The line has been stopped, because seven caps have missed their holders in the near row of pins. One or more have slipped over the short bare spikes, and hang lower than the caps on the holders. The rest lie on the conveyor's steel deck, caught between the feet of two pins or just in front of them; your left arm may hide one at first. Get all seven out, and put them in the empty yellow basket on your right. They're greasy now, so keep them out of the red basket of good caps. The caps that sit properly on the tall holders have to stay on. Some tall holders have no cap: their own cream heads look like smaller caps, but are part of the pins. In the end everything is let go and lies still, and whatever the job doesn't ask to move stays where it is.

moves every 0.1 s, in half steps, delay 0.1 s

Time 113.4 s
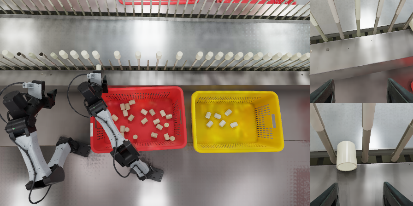C580 R437752332500555584600500500047 L385724305511565575599501484056

R481490518506496499500
R483494517504496499500
R486492515504496499500
R488488510504496499500
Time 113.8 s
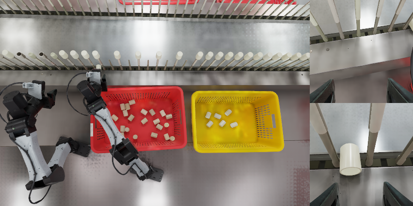C580 R436753334500555584600500500047 L385724305511565575599501484056

R489484506504496499500
R491482506504496499500
R491484506504496499500
R491486506504496499500
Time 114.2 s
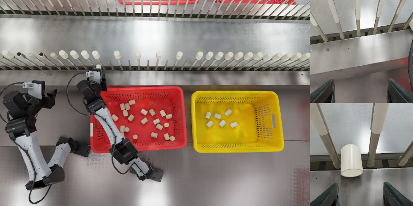C580 R436752335500554584600500500047 L385724305511565575599501484056

R492490503
R492494501
R494498501
R494498501
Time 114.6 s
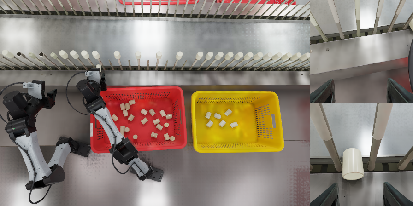C580 R436751335499553585600499501047 L385724305511565575599501484056

R496498501
hold
hold
hold
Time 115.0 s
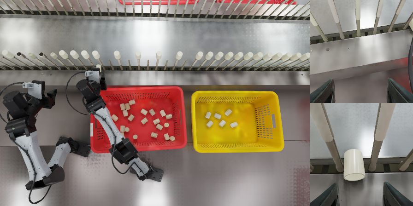C580 R435751335499553585600500502047 L385724305511565575599501484056

hold
R501504508
R505508515500498500500
R504516522500496500500
R505522526500494498500
R507522525
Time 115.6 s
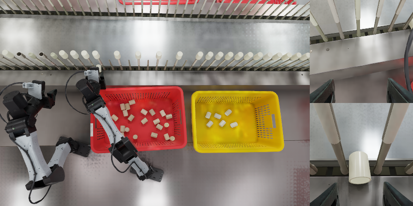C580 R433752337495552585600500505047 L385724305511565575599501484056

R512516522
R514510520
R513506518500500500500
R511508518
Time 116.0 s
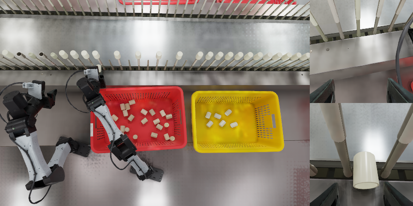C580 R432755339494553585600500507047 L385724305511565575599501484056

R512512520498500500500
R510514523498500500500
R513510518
R516508511
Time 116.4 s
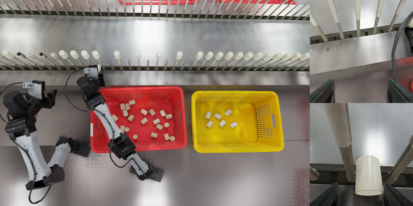C580 R430756341492553585600500509047 L385724305511565575599501484056

R518504509
R519502507
R520502509
R520502509
